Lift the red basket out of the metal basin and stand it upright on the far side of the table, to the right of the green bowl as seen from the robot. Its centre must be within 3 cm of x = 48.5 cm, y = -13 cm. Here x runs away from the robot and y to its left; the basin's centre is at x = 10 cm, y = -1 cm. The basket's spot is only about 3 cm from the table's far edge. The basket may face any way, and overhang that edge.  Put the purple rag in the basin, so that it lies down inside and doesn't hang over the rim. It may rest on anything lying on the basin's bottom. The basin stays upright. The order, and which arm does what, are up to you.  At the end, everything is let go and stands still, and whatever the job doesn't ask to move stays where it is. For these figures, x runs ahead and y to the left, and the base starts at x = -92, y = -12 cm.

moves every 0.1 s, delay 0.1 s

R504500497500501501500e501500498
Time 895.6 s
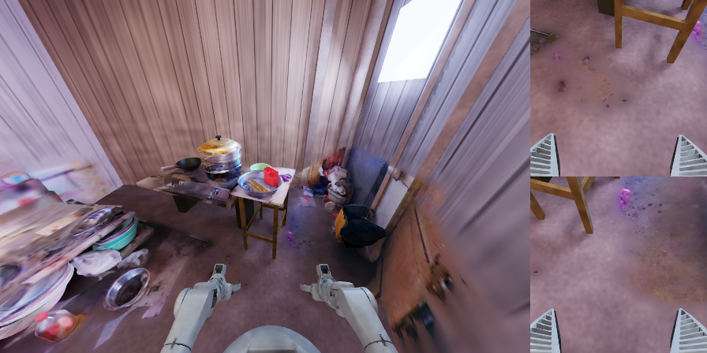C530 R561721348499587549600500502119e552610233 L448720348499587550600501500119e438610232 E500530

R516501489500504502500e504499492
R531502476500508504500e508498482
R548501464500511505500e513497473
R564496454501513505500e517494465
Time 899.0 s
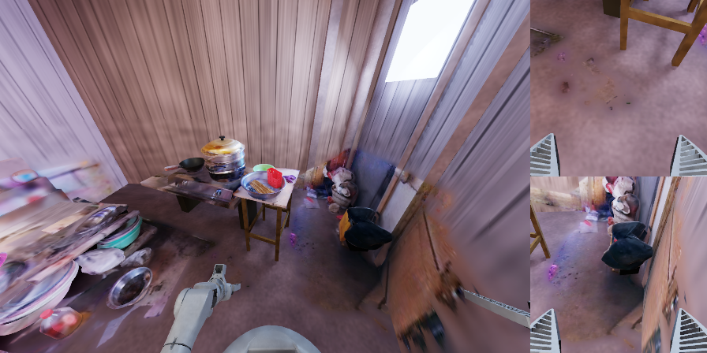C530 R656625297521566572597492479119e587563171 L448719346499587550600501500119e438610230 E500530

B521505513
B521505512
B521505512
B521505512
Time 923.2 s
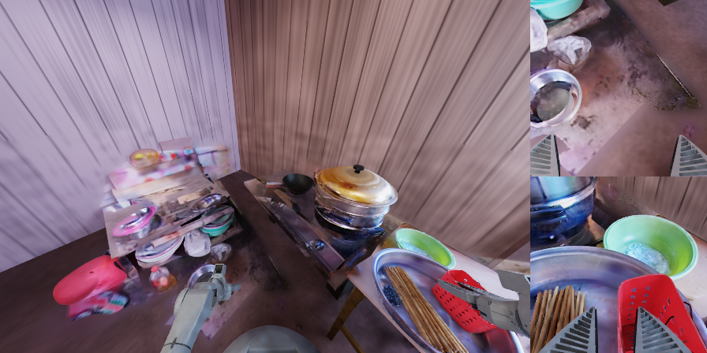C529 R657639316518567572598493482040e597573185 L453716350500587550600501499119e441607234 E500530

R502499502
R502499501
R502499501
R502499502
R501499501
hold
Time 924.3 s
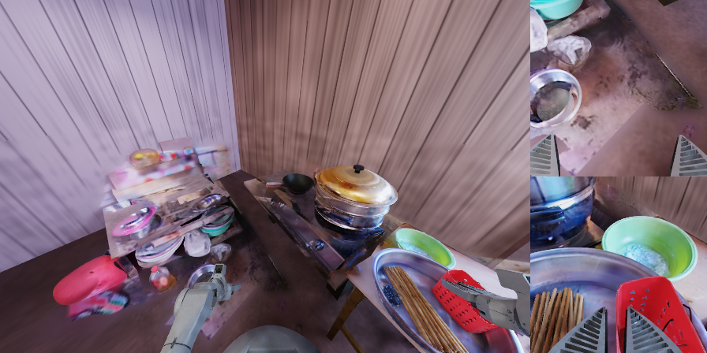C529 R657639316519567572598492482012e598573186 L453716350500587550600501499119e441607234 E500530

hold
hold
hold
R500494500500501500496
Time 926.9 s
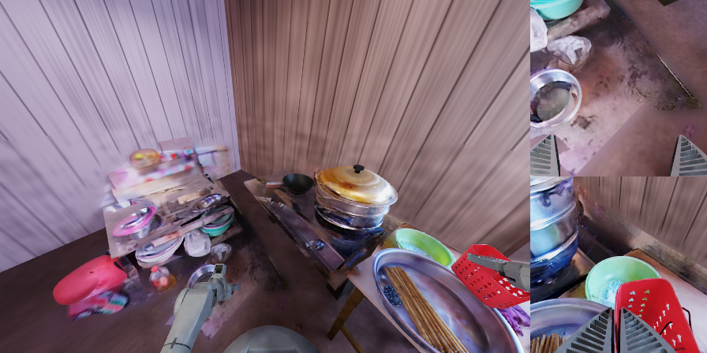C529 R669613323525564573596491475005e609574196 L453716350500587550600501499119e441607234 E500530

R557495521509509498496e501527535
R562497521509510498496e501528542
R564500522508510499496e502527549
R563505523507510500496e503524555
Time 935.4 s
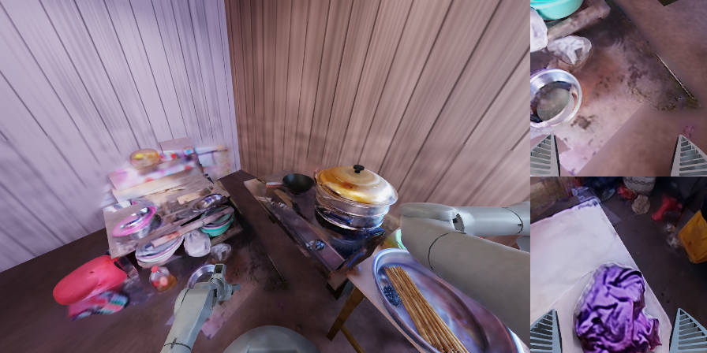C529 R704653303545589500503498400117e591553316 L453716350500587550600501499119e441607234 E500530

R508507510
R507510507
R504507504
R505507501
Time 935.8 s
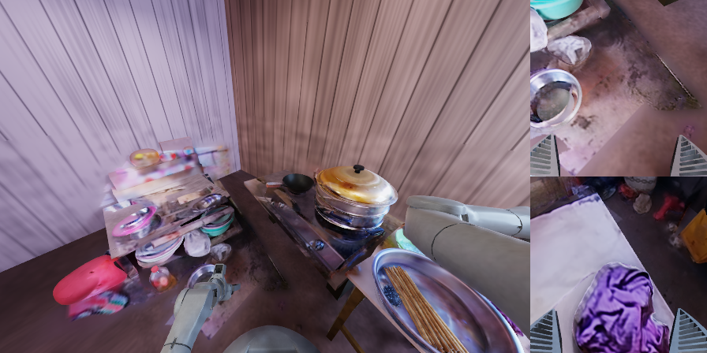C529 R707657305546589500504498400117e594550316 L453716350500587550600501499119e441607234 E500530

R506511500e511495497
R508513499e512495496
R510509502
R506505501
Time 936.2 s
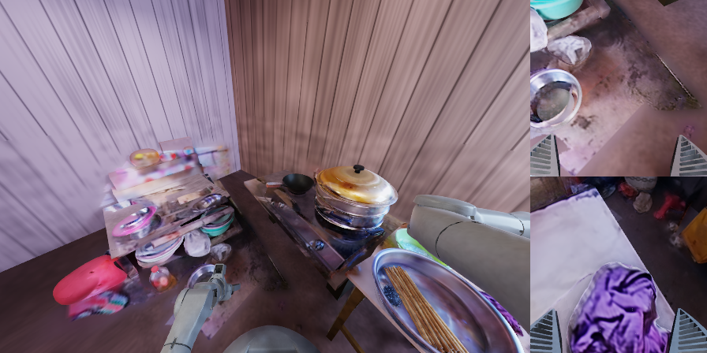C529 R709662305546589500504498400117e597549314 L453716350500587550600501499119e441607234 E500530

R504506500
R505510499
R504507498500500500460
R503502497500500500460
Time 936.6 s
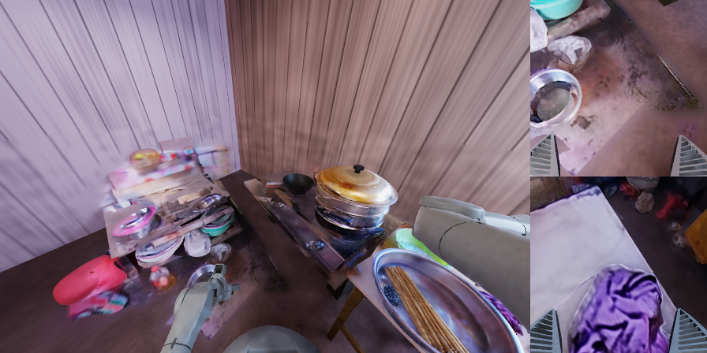C529 R710665306546589501504499400108e600549313 L453716350500587550600501499119e441607234 E500530

R501501498500500500460
R500501498500500500460
R500502498500500500460
R500502498500500500475
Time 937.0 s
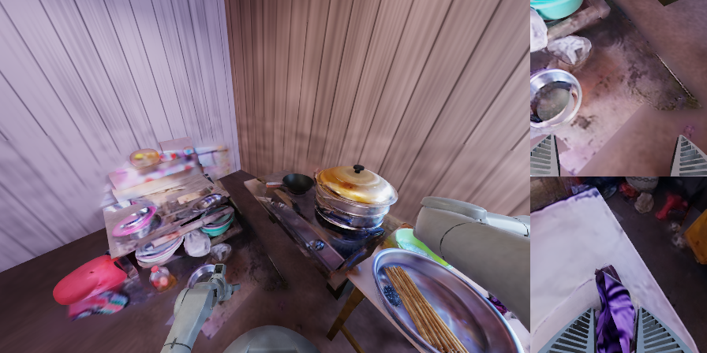C529 R711665306546589501504499400040e600549313 L453716350500587550600501499119e441607234 E500530

R499502499500500501479
R499501500500500501480
R498501499499500500480
R498499499
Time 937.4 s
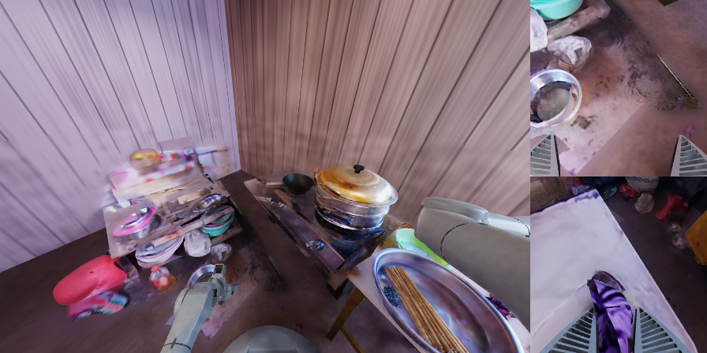C529 R712665306546589501504499400037e601549313 L453716350500587550600501499119e441607234 E500530

R499497500
R499495500
R499493499
R499492501
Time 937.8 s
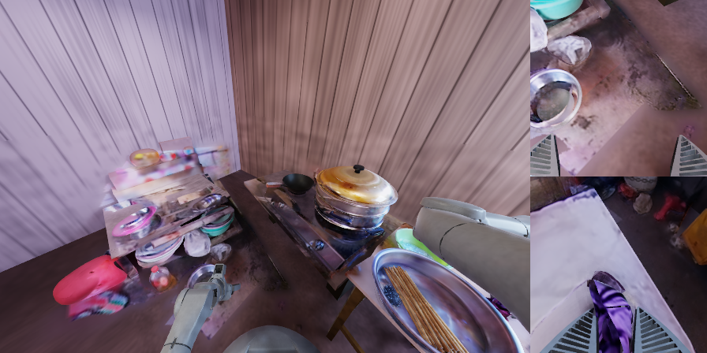C529 R711664305546589500503498400037e600549313 L453716350500587550600501499119e441607234 E500530

R500492503
R500490503
R500488503
R500470503
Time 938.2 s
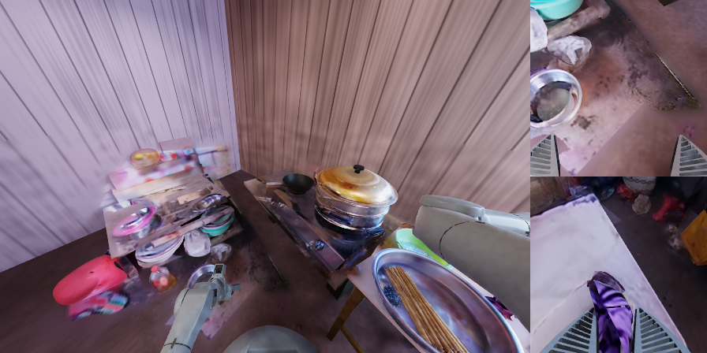C529 R711661305546589499503497400037e599547314 L453716350500587550600501499119e441607234 E500530

R500452503
R497445504
R494445505e495463509
R486446505e490458511
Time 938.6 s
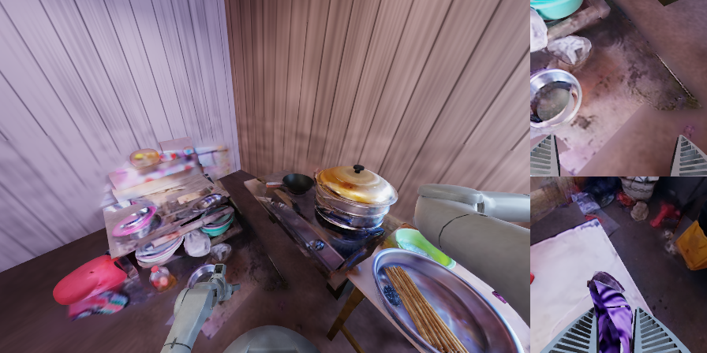C529 R711643304546589498504496400037e597541317 L453716350500587550600501499119e441607234 E500530

R482443510503500500490
R481456510
R480471508
R480476506e483466505
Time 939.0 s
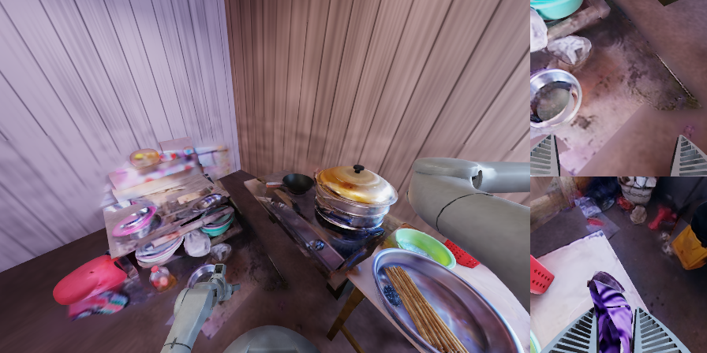C529 R704624304546589499503497400037e590528321 L453716350500587550600501499119e441607234 E500530

R481475505e483461503
R478465509
R472460508
R482475508
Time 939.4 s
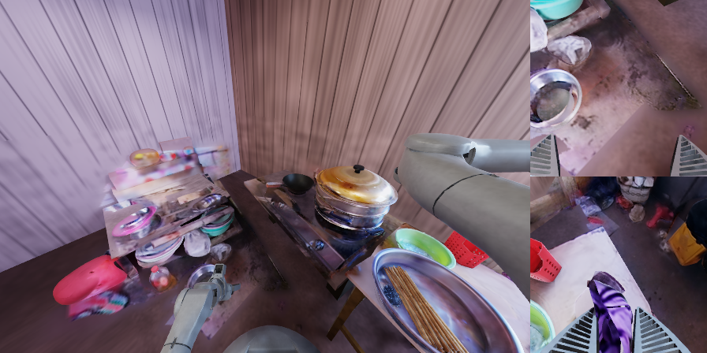C529 R694614304546589499503497400037e583517322 L453716350500587550600501499119e441607234 E500530

R493491507e494486499
R498497502e500491498
R501497501
R501498500
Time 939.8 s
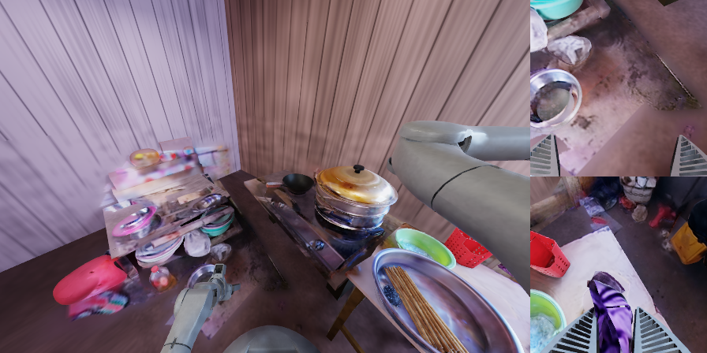C529 R691610306546589500503498400037e578512323 L453716350500587550600501499119e441607234 E500530

R501498500
R501498500
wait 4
R494501500500497501490
R488502500500495501490
R486502503501494501490
R485502504501493502490e491491499
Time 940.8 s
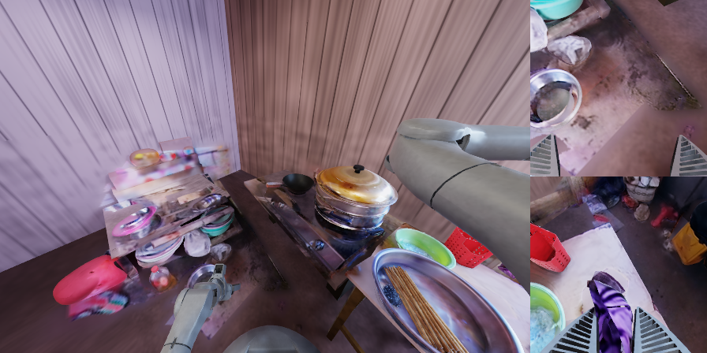C529 R688610305545589501508498400037e577511323 L453716350500587550600501499119e441607234 E500530

R486502504501493502490e492491499
R487502504501494501490
R486504503500494501490
R486505503500494501490
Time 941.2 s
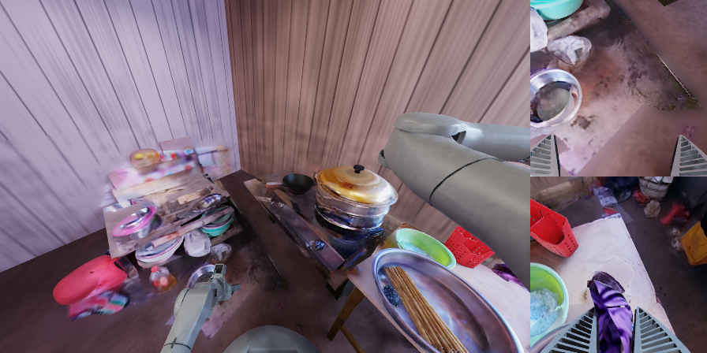C529 R683611306543590505517498401037e574509323 L453716350500587550600501499119e441607234 E500530

R486505504501494501490
R485505503501494501490
R485505502500494501490
R488504502500495501490
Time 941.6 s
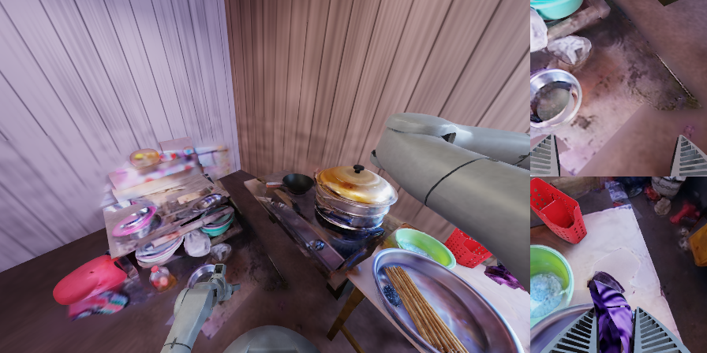C529 R677613306541591509525498403036e570509323 L453716350500587550600501499119e441607234 E500530

R489505503500495501490
R488507502500495502490
R487509502500495502490
R487509502500495501490
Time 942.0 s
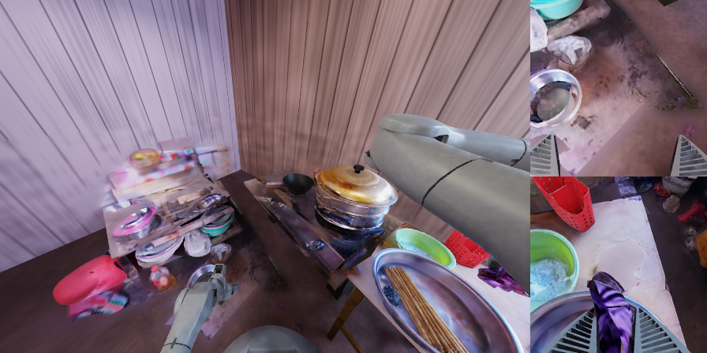C529 R673615306538592511532498405036e567509323 L453716350500587550600501499119e441607234 E500530

R486509501500494501490e495491498
R486510500500494501490e497488497
R489505503501495501490
R492504502500497501490
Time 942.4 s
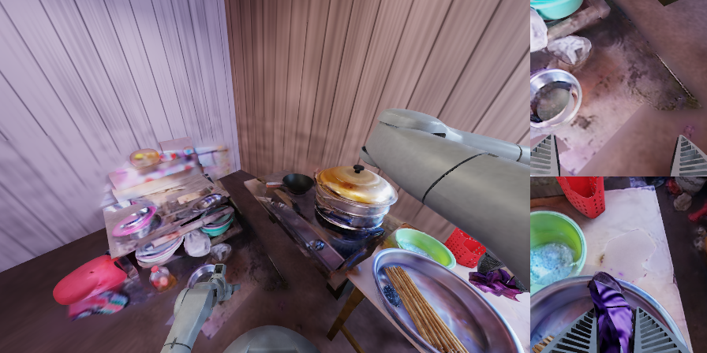C529 R668619307536592513539498408036e566507323 L453716350500587550600501499119e441607234 E500530

R492507502500496501490
R491510501500495501490e502491498
R490512499499494501490e504488497
R492509502500494501490
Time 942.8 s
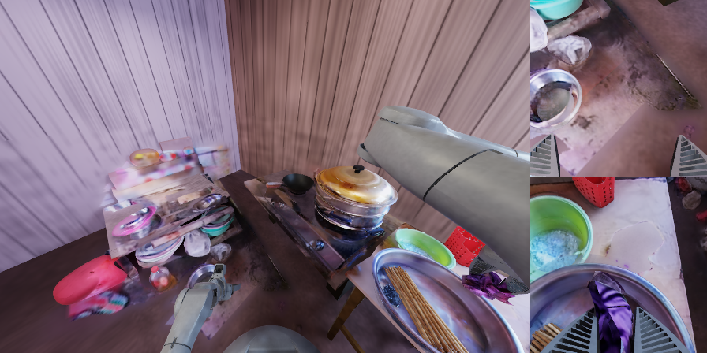C529 R664622307534593515546498411036e565506322 L453716350500587550600501499119e441607234 E500530

R492510501500495501490
R491512500500495501490
R491512499500495501490e507490497
R493512500500496501490e510486496
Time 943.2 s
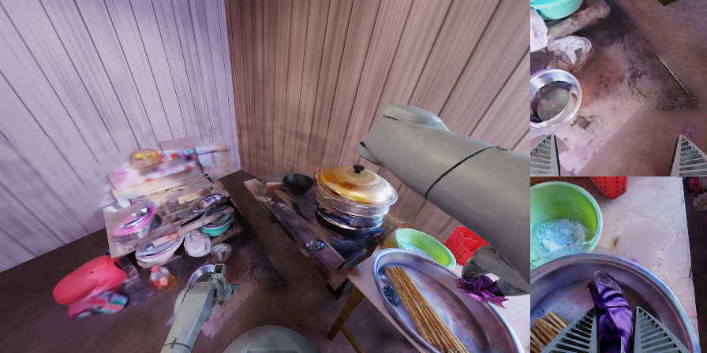C529 R661627307531594517553498415036e566505322 L453716350500587550600501499119e441607234 E500530

R497509502501496501490
R495513500500496501490
R494515499499496501490
R494515499499496501490e511495498
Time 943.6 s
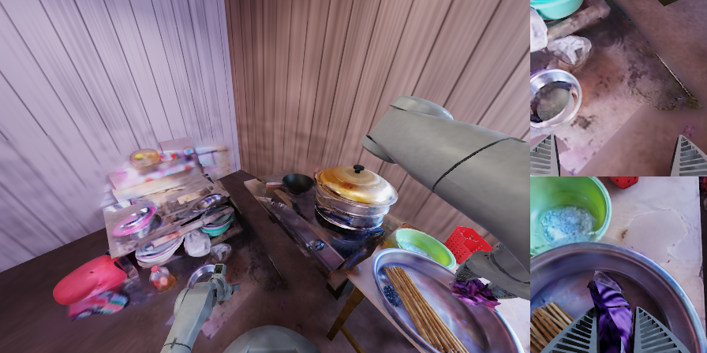C529 R659631307529594519558498418036e569503322 L453716350500587550600501499119e441607234 E500530

R495515500500496501490e514492497
R499507502
R498508499500499500490
R498511499500498500490
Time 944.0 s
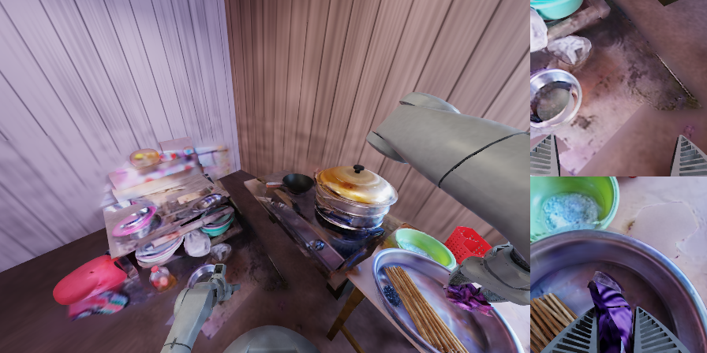C529 R657636308527594520562499421036e572503321 L453716350500587550600501499119e441607234 E500530

R499513498e511499499
R498512498500499501490e512497498
R500508501
R499509501500499500490
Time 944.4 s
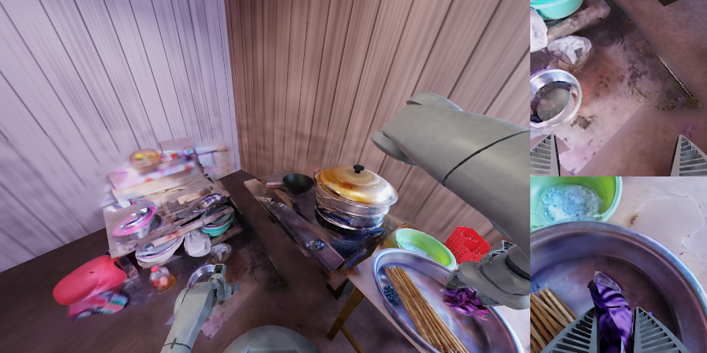C529 R656641307526594520563499423036e575504321 L453716350500587550600501499119e441607234 E500530

R499509501500498500490
R500506499e506499499
R500506499e508497498
R500505500
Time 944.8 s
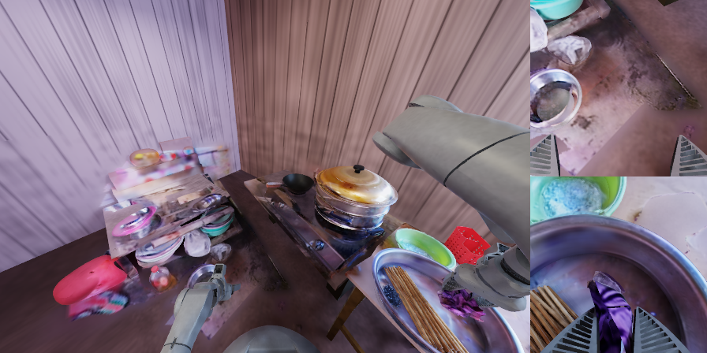C529 R656644307526595520565498424036e577505321 L453716350500587550600501499119e441607234 E500530

R500506501
R500505501
R501505500
R501506499
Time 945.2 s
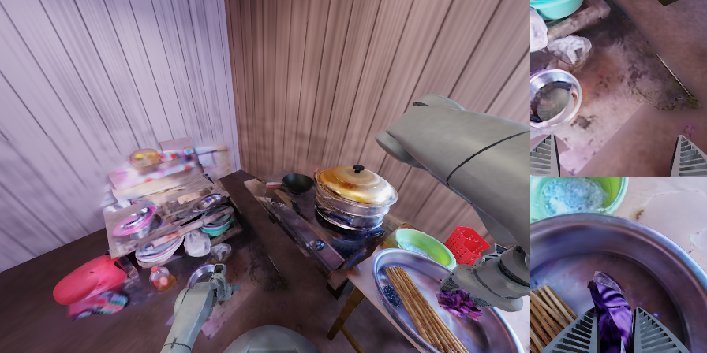C529 R656645308526594521565499424036e578505321 L453716350500587550600501499119e441607234 E500530

R501506499
R500505498e506498498
R500504498e506497498
R501502500
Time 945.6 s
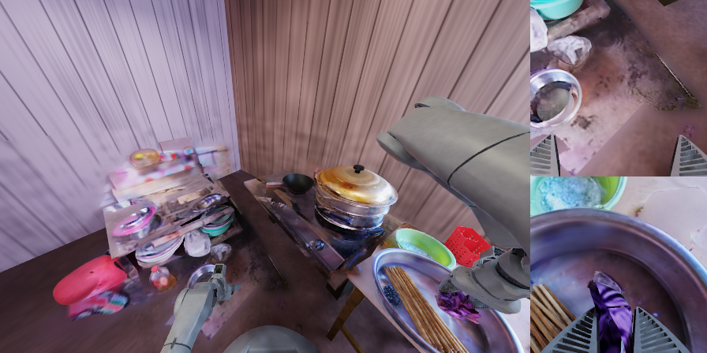C529 R656647307526594520565498424036e579505321 L453716350500587550600501499119e441607234 E500530

R500502500
R500503500
R500503500
R500503500
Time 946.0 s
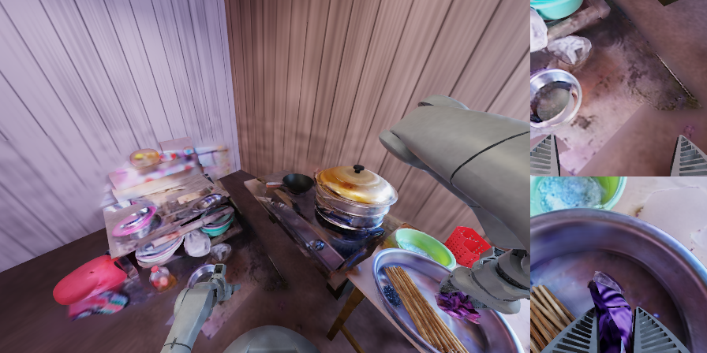C529 R656648307526594520565499424036e580505321 L453716350500587550600501499119e441607234 E500530

R500504499
R500504499
R500504499
R501504499
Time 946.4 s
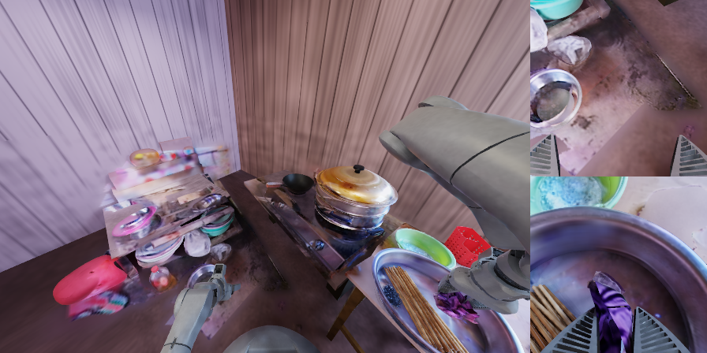C529 R656649308526594521565499424036e580506321 L453716350500587550600501499119e441607234 E500530

R501504499
R501505499
R500504498
R500502498
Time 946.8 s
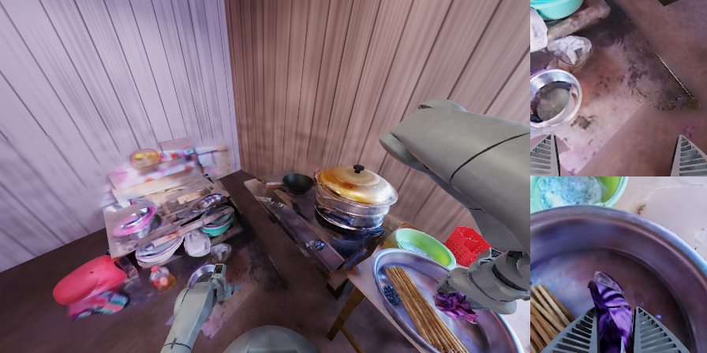C529 R656650308526594521565499424036e581506321 L453716350500587550600501499119e441607234 E500530

R500501498
R500501498
R500501498
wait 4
R500505500
R500510500
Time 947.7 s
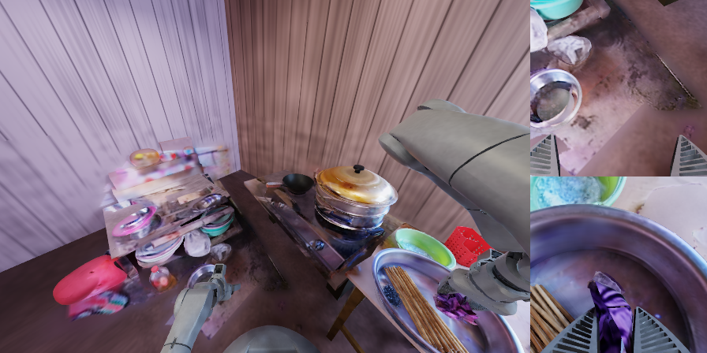C529 R656650307526594520565499424036e581507321 L453716350500587550600501499119e441607234 E500530

R501509501500500500514
R502506500500500500510
R501503500500500500540
R501501501500500499540
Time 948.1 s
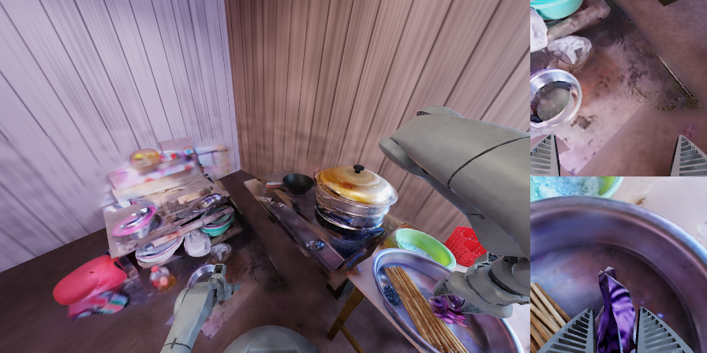C529 R656653307525595520565499424052e582509321 L453716350500587550600501499119e441607234 E500530

R501500502500500499525
R501500501499500500508
hold
hold
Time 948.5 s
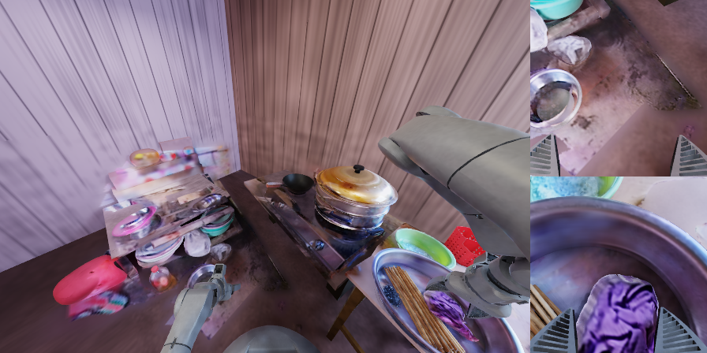C529 R656654308526594520564499424085e582509321 L453716350500587550600501499119e441607234 E500530

hold
hold
R500486499
R499472500
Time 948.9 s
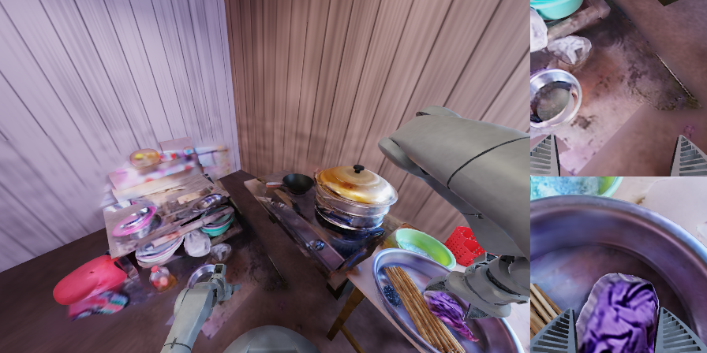C529 R656653307526595519564498424085e581508321 L453716350500587550600501499119e441607234 E500530

R497467503
R497467504
R497466504
R497466504
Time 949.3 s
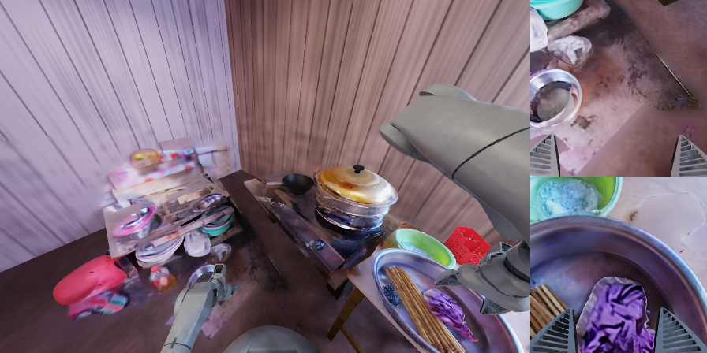C529 R656640306526595518564497424085e577500319 L453716350500587550600501499119e441607234 E500530

R496467504
R496467504
R497466504
R497466504
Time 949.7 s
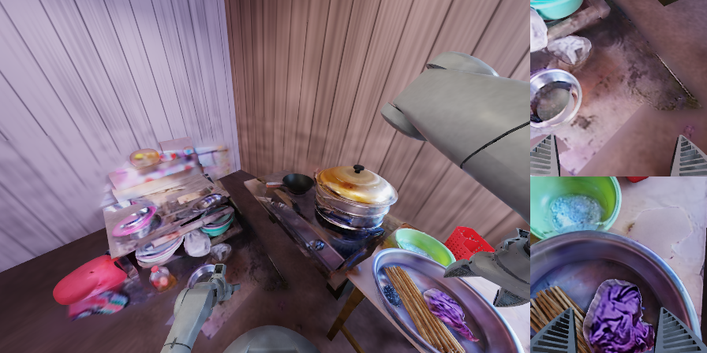C529 R656627306526595518564497424085e572490316 L453716350500587550600501499119e441607234 E500530

R497480504
R498494504e500491495
R498499502e503495497
hold
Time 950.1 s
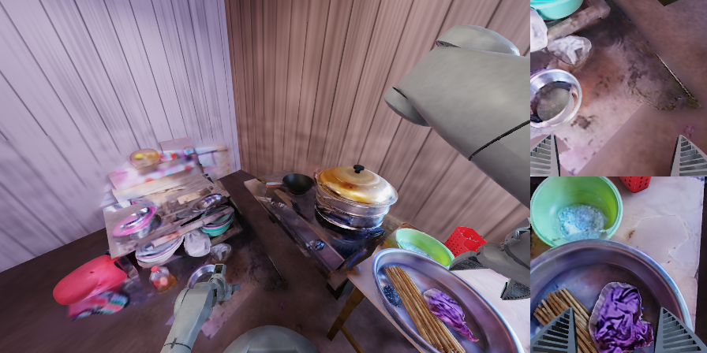C529 R655620307526595519564498423085e570485314 L453716350500587550600501499119e441607234 E500530

hold
hold
hold
hold
hold
